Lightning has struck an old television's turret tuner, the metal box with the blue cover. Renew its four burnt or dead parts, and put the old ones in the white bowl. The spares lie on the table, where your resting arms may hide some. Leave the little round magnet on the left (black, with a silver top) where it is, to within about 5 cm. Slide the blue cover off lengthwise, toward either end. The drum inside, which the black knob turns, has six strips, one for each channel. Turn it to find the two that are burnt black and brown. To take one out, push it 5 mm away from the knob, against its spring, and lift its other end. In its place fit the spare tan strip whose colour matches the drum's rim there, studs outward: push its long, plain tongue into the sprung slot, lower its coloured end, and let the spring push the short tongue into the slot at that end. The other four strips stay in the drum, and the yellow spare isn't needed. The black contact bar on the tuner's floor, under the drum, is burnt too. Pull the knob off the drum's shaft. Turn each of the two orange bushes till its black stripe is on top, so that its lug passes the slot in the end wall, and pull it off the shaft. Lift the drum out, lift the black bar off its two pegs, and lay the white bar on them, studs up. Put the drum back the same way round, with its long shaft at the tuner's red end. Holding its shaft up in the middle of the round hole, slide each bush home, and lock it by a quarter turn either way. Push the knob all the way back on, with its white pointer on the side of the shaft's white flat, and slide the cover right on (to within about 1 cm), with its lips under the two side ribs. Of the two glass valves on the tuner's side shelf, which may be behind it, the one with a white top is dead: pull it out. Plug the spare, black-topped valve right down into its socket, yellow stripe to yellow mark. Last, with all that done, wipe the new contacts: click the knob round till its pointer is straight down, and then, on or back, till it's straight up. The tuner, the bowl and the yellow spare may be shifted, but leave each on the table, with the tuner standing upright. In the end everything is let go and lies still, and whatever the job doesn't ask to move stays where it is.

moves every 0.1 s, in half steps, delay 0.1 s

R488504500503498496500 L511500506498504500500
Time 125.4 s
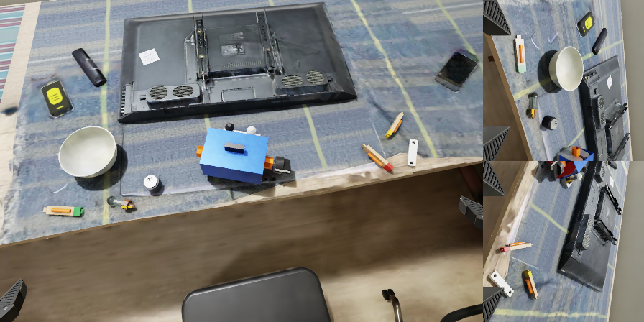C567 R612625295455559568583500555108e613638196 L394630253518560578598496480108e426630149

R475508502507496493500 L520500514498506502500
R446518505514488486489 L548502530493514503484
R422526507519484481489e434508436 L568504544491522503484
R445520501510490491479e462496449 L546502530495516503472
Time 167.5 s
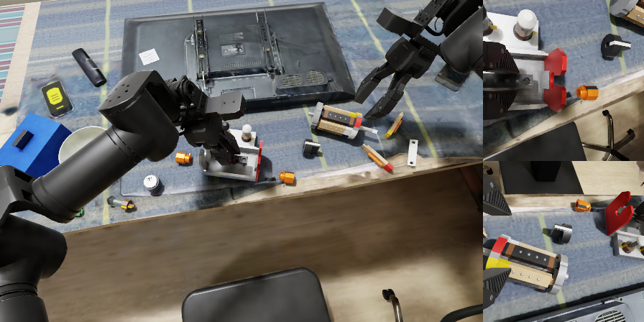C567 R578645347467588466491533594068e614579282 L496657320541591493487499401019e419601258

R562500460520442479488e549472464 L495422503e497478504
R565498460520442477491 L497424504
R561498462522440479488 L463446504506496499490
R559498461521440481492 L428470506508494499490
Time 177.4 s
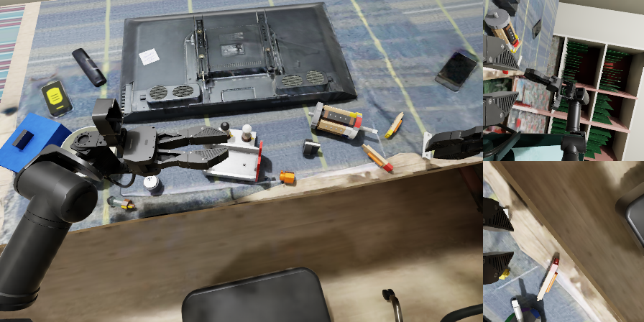C567 R626656326470593522414464535028e644580246 L494614307599501510510482402029e402624222

R542510505514494486500
R514504500505496495500
R503502496
hold
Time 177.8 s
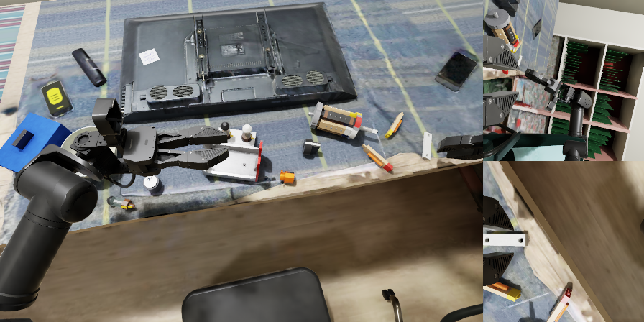C567 R634658327477593529409469528030e646576241 L494614307599501510510482402029e402624222

R497498504
hold
hold
hold
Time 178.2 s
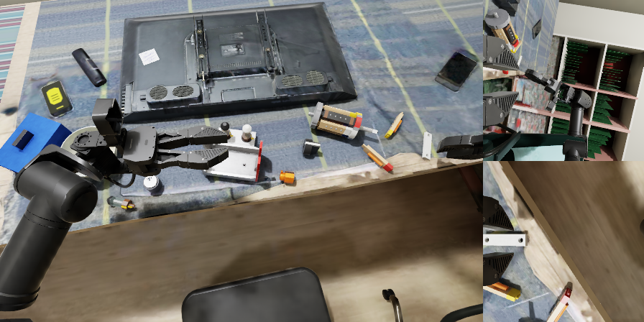C567 R634658327477593529409468528030e645577242 L494614307599501510510482402029e402624222

hold
R495524507499502496500
R491548515497504491500
R487548506497502495500
R490530498
R496522497
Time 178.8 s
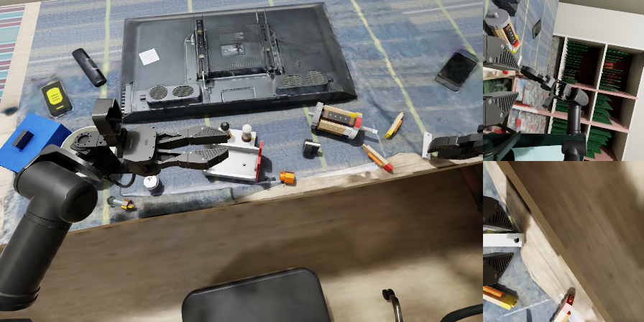C567 R633665330480594529409472530030e645578243 L494614307599501510510482402029e402624222

R494522497
R494522497
R494520499
R496514499498500500470
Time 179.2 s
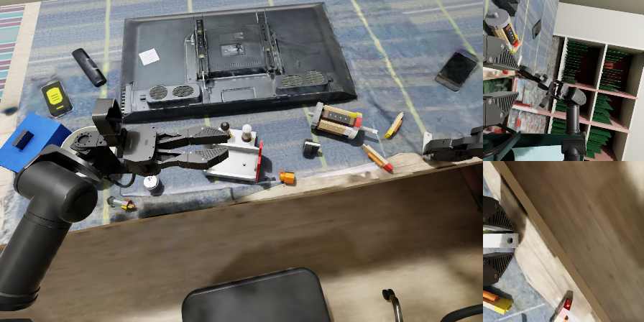C567 R632668330480594529409472530030e645579243 L494614307599501510510482402029e402624222

R498506498498498500470
R501504496498500500479
R500502498500500498480
R500502498500500498480
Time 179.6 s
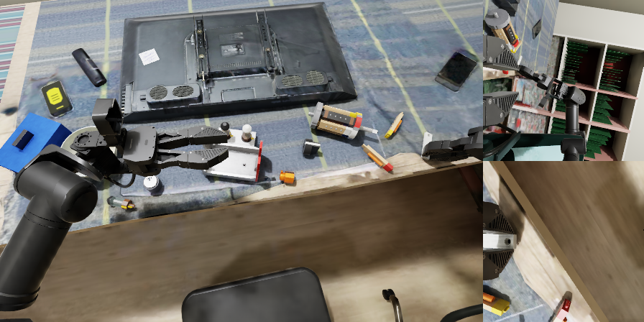C567 R631669330480594529409472530020e645579244 L494614307599501510510482402029e402624222

R503504496498500500480
R503476496
R502446498
R501456504
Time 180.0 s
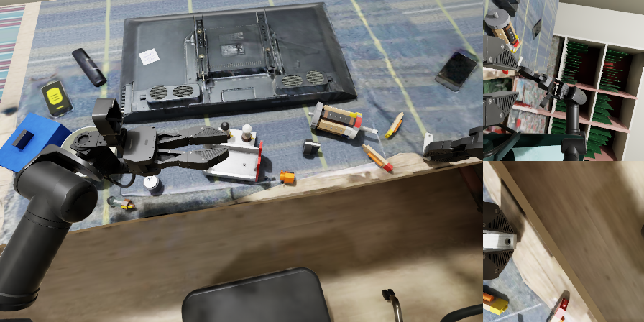C567 R631667329481594527408473530020e645579244 L494614307599501510510482402029e402624222

R503484505
hold
hold
R490494496499502504490 L512500502504500501500
R483490493497502506490 L524500504510502500500
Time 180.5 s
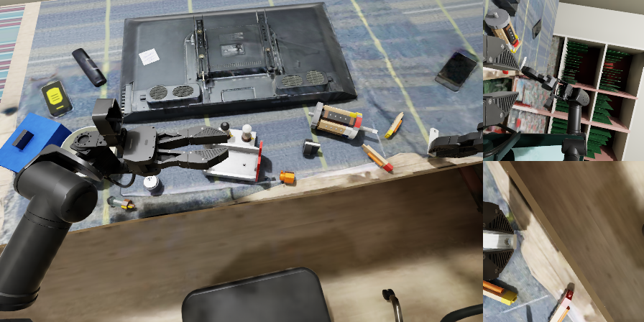C567 R631662330480594528409472530020e645578243 L494614307599502510510483402029e403624223

R468480484490502512490 L554500507521504497500
R449468479486504520490 L575502513529506497500
R434456481484506526490 L597502514537508496500
R430454472481506529490 L608500518541510497500
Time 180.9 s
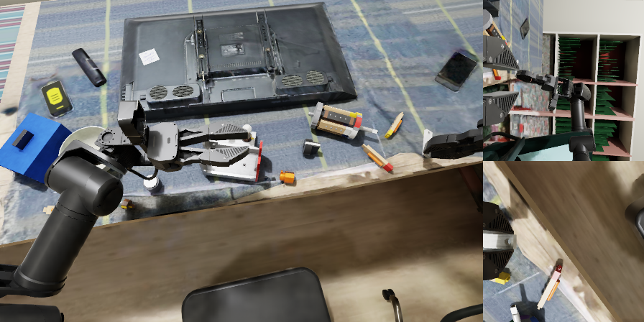C567 R622657326470593521413464535020e644579244 L506614309600499507507501400029e410629228

R428456472481506529490 L601500515537510496500e592536554
R428458468479506527490 L587500515533508495500e588528545
R422456469477508531490 L557500514521504495500
R420454468474508534490 L535502508512502498500
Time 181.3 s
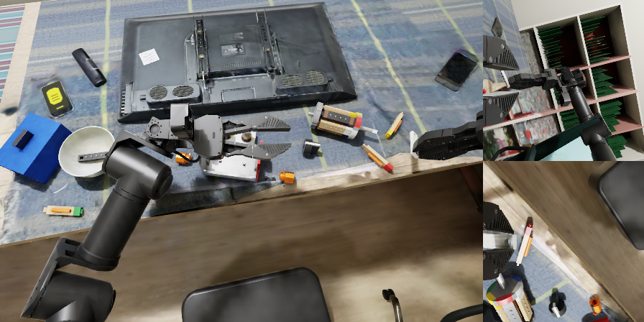C567 R604644320447585509427450547020e644580245 L527614312600495500501529404029e427635239

R416452472469508539490 L515500505
R409450477466510545490 L506500501
R402448479463510551490
R398446479461510552490
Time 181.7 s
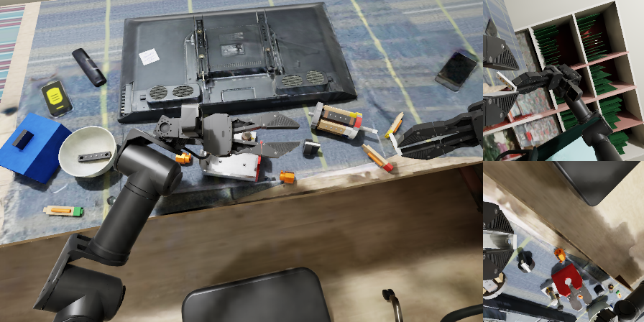C567 R587633316425566498447442562020e644581245 L529614313600494500501531405029e430636240

R398446479461510552490
R396442478460510554490
R398442479460510554490
R396444478460508554490
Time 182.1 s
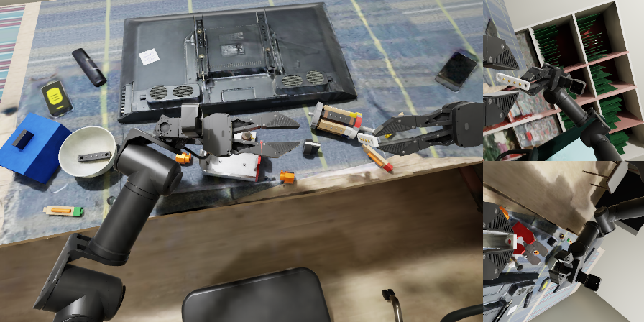C567 R566618314405529493477446581020e644583245 L529614313600495500501531405029e430636240

R408450478466508547490
R416456480469506541490
R444470484477504529490
R464486488485500518490
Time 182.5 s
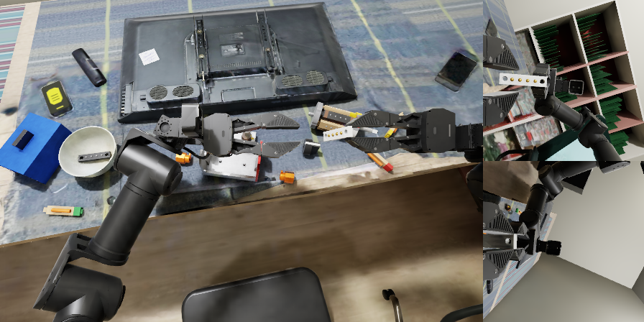C567 R548607311400495496499461592020e643586246 L529614313600495500501531405029e430636241

R487494496492500509490
R494500497
hold
hold
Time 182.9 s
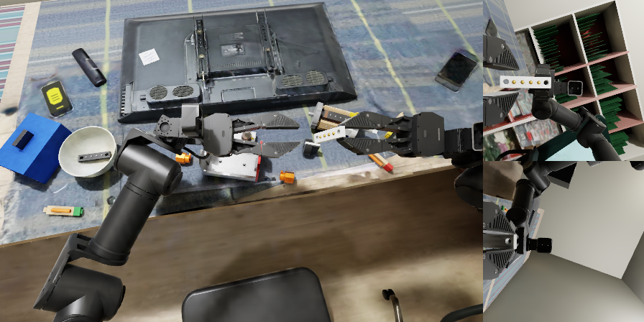C567 R545606310401489497501466594020e643587246 L529614313600495500501531405029e431636241

L518498499
L537498498500498500500
L545496495502498500500
L543496495
L533498497
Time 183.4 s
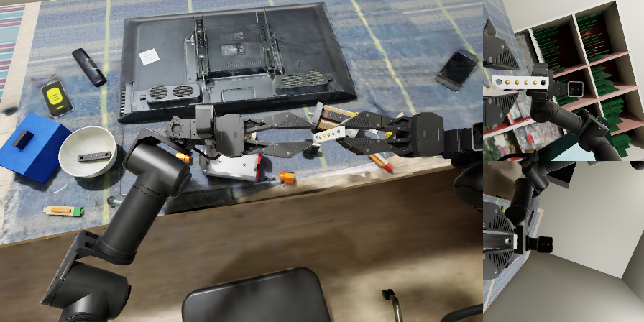C567 R545606310401489497501466594020e643587246 L536614313600495501502532405029e433636242

L520498499
L514500502
L514500500
L510500500500498502470
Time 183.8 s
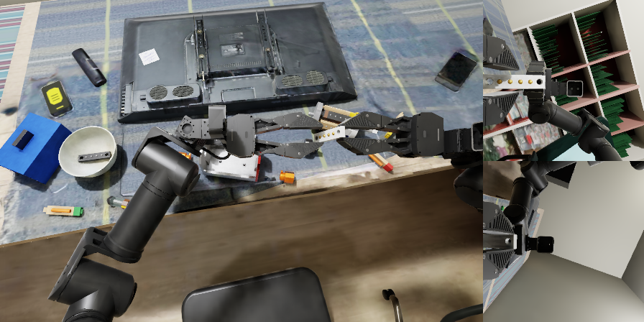C567 R545606310401489497501466594020e643587246 L540613312600495501502533405029e435636243

L504500501500500502470e493494503
L500500500500500500480
L500500500500500500481
L500500502500500500481
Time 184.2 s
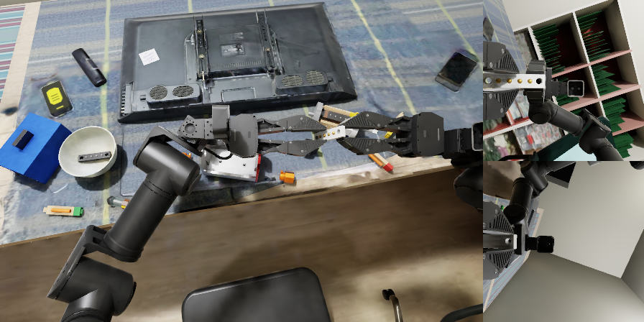C567 R545606310401489497501466594020e643587246 L541613312600496501502533406019e435636243

hold
hold
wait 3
R500500498500500500514
R500500498500500500513
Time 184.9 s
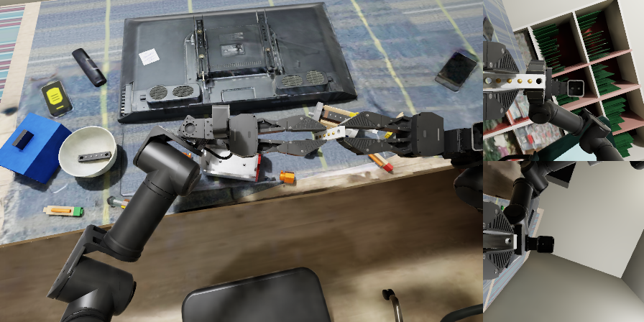C567 R545606310401489497501466594020e643587246 L541613312600496500502533406019e435636243

R500500498500500500511
hold
R502498502
hold
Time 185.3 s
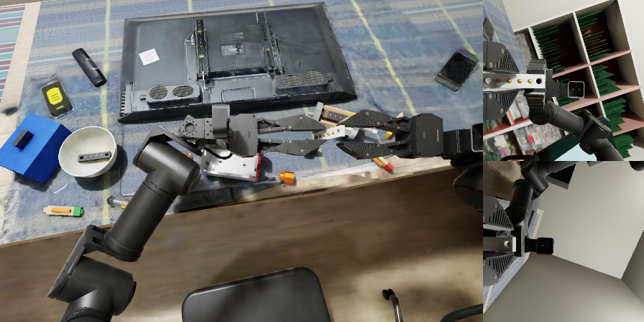C567 R545606310401489497501466594031e643587246 L541614313600496501502533406019e435636243

hold
R524502504
R546504504
R555512509498504498500
R551514511499504496500
R536532528495512481508 L461522506495498528490
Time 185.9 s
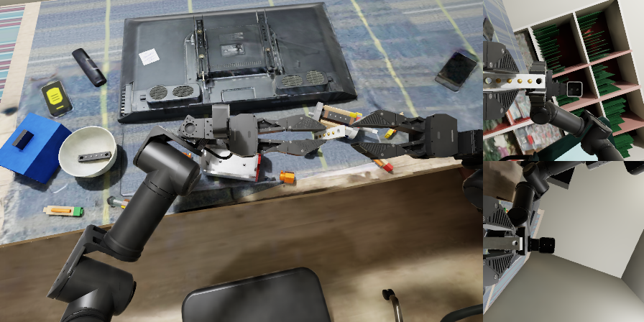C567 R553607310401490497501466594031e644586244 L541614313600496501502533406019e434634244

R523550546493520466508 L423546513488496557490
R519552554492522462512 L404544518490494569490
R515552555492522462509 L413544514492496570490
R513552555493522460513 L410546515493498568490
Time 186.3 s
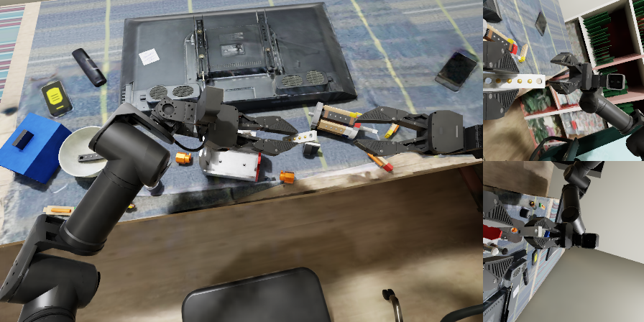C567 R558619320402514511506472596041e646581241 L526623315594535502494523403019e421623247

R511550555493522460509 L408548517491498567490
R511548555493522460513 L408548519490496569490
R509548552493522460509 L407546521490496569490
R509546554494522461513 L410548519491496565490e516430535
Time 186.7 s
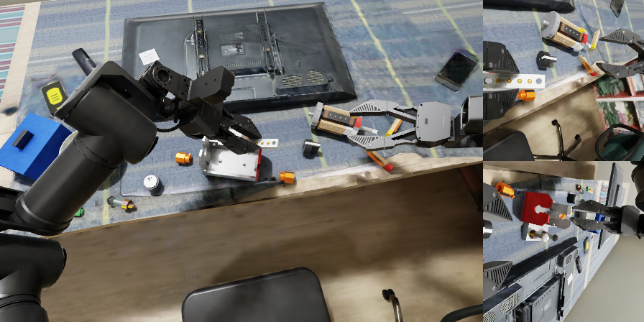C567 R561633331414544524515476596055e646577239 L506634318565576499487510401019e416605254

R507546554494522463509 L416552518492496561490e525440533
R503546553492522462513 L450560510494498537490
R503546553492520462509 L477566506497498518490
R498536548495518467513 L490574500499498506490
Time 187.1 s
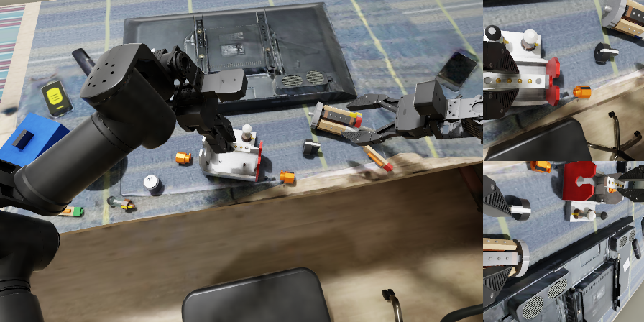C567 R565646342437570534524477594068e645579243 L493645321535594496487501401019e420596259

R499534544495516471510 L496576497
R495520532497510481507 L494576497
R492508521498506489500e481530529 L494576497
R498502512499504494500e490522512 L496546497
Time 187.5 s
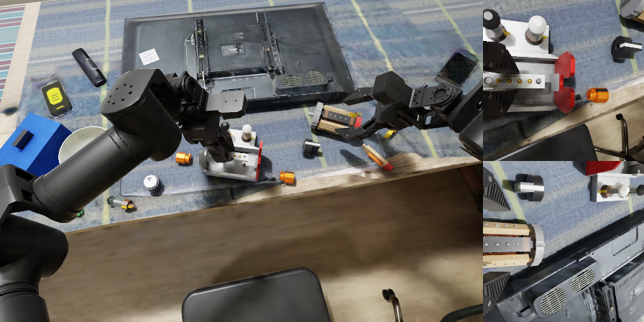C567 R565653349455582536529475592079e640585253 L492660321534594496487501401019e420601258

R493500503 L498518498
hold
hold
hold
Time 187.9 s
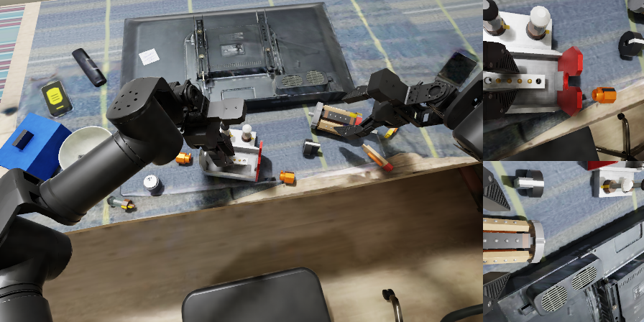C567 R565653350457582537530475592079e639588255 L492664321534594496487500401019e420604257

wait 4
L500506500
L500510500
L500512498
L500512498
L500512498
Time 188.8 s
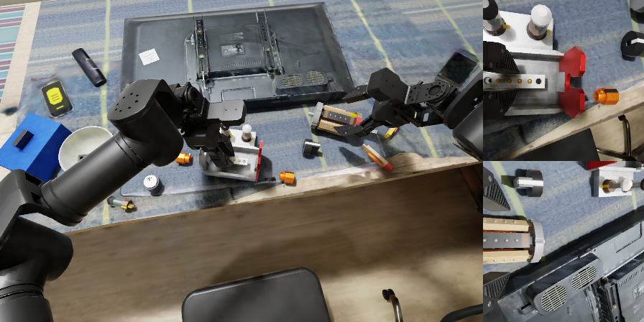C567 R565653350457582537530475592079e639588255 L492665321534594496487500401019e420604257

L500512498
L500510498
L500510500
L500512500
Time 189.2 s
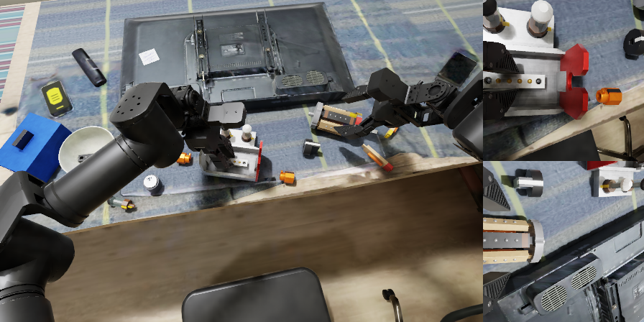C567 R565653350457582537530475592079e639588255 L492667321534594496487500401019e421605257

L500512498
L500506498
hold
hold
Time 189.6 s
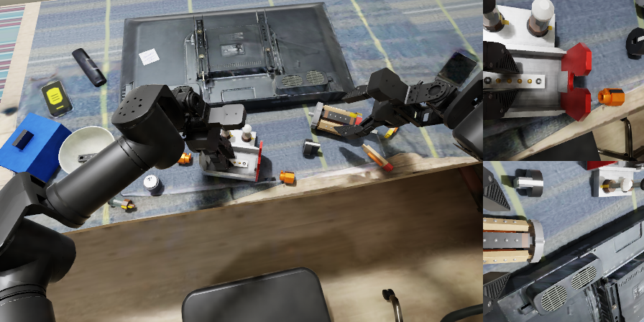C567 R565653350457582537530475592079e639588255 L492669321534594496487500401019e421606257

hold
L500502500500500502514
L500502500500500502510
L498500500500500500508
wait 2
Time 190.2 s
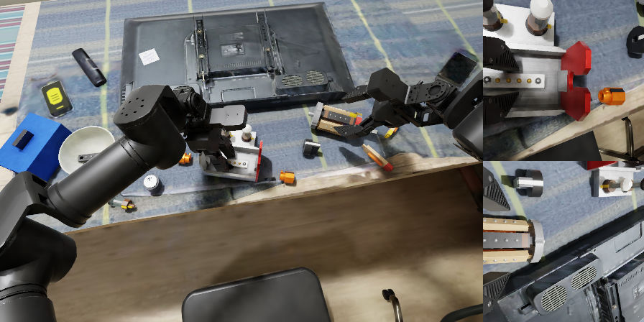C567 R565653350457582537530475592079e639588255 L492669321533594496487500401028e421606257

hold
hold
L500488500
L502478500
L500472502
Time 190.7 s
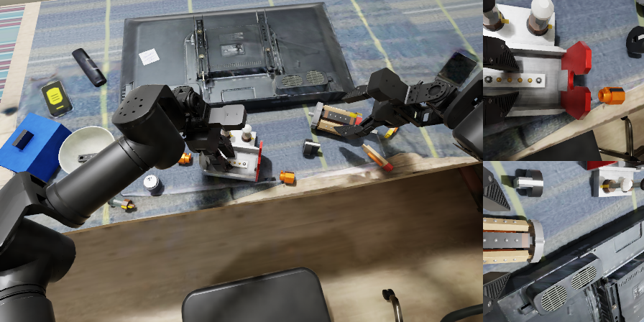C567 R565653350457582537530475592079e639588255 L492668321533594496487500401028e421605257

L500472502
L500484502
L500494502
hold
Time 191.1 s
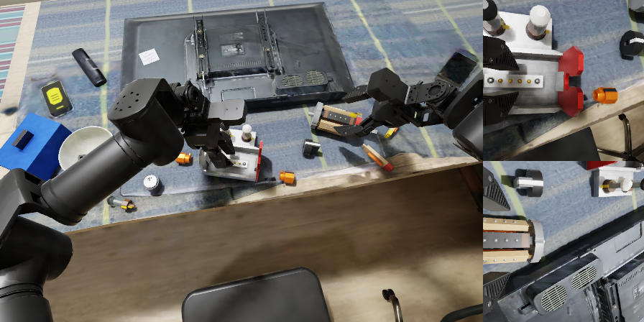C567 R565653350457582537530475592079e639588255 L492664321533594496487500401028e420604257

hold
R501526504
R502552511504500501500
R503552505
R504538501
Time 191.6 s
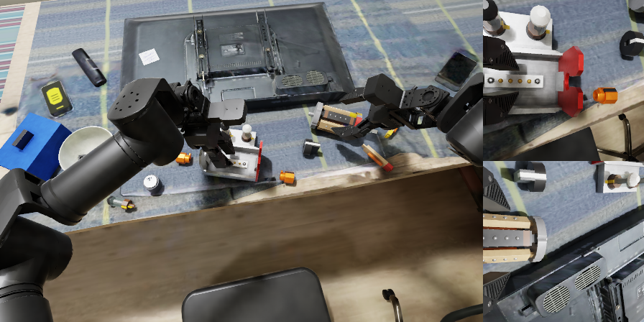C567 R565660352456581538530473592079e638590255 L492664321533594496487500401028e420604257

R503524505
R501524504
R501524504
R501524504
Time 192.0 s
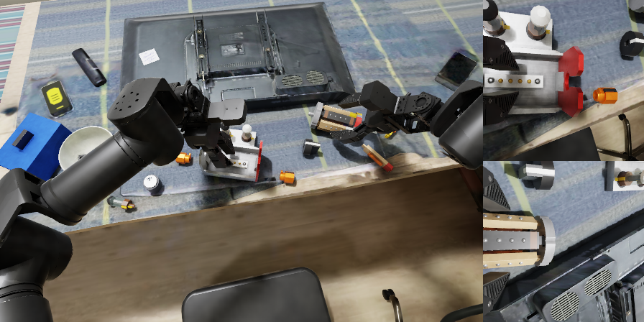C567 R566663353456581538530473592079e638591255 L492664321533594496487500401028e420604257

R502516502500500500460
R500506500500500500460
R500502500500498500460
R500502500500500500460
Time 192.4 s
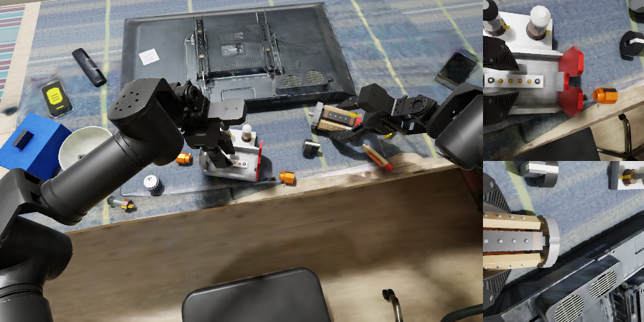C567 R566666353456581538530473592070e637592256 L492664321533594496487500401028e420604257

R500502500500500500460
R498502498500500500460
R498488498 L500470500
R500476498 L500440500
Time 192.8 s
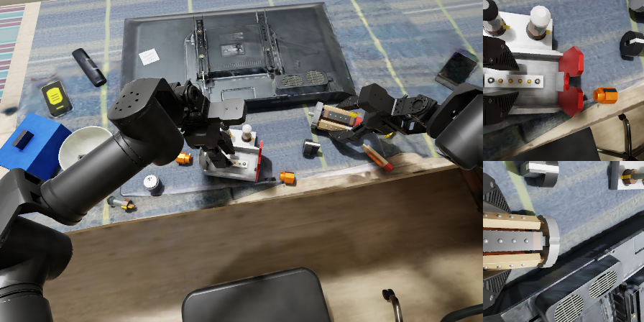C567 R566666353456582538530474592070e637592256 L492663321533594495487500401028e420603258

R498462502 L501424504
R495454507 L499424504
R467438492500496502490 L495428503
R442424480496494501490 L491428503
